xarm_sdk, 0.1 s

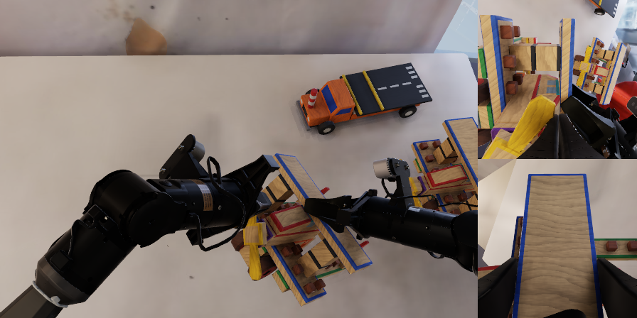R 258 -89 231, 41 78 -47, 31 -61 -73, 63. L 234 15 310, 32 -62 -72, 36 -62 70, 0. Camera 10 47 845, 48 0 -88, -1 -100 0
right.set_servo_cartesian([258.2, -89.3, 231.2, -122.7, -29.2, -10.4])
right.set_gripper_position(538)
left.set_servo_cartesian([234.4, 15.1, 309.7, 135.7, 1.1, 28.7])
left.set_gripper_position(0)

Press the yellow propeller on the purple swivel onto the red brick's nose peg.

right.set_servo_cartesian([258.1, -89.3, 231.0, -122.7, -29.2, -10.5])
right.set_gripper_position(192)
left.set_servo_cartesian([240.1, 37.0, 289.5, 136.8, 1.2, 28.0])
left.set_gripper_position(1)
